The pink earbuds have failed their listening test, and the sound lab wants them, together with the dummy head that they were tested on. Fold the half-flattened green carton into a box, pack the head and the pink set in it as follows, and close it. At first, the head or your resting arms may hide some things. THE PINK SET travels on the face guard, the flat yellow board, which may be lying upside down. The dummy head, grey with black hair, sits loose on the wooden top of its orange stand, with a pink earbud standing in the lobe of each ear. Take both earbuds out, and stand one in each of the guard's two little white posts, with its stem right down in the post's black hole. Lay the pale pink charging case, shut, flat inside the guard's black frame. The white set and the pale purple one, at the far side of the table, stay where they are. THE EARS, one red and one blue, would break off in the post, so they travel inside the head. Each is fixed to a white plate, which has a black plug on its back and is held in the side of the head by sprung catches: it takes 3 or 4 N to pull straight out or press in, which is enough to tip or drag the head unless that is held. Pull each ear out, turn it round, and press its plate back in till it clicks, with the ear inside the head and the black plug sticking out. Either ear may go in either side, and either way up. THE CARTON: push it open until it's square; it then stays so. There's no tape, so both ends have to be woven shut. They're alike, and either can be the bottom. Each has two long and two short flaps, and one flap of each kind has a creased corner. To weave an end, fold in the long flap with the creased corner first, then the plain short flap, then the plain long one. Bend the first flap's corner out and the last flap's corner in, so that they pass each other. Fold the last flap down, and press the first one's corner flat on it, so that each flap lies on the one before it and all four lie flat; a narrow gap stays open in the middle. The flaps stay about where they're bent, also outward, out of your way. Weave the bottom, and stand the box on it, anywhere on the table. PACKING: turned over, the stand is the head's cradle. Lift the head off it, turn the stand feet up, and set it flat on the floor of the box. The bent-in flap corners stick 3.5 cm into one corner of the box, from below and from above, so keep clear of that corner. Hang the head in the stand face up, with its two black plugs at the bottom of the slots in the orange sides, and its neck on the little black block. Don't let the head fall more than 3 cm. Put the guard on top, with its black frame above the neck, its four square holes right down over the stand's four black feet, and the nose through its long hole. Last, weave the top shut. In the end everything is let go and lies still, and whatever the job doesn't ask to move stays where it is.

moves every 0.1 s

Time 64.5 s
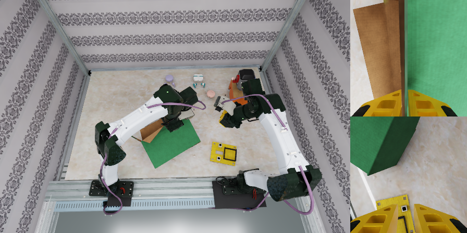C561 R542683344448583520540502592016 L491689344494599514544516411003

R494499499499503496507 L530489445499546492498
R494499500500503496505 L533495443499545491498
R494498500501503496506 L532501441500539491498
R493498500502503496500 L532507440500534490498
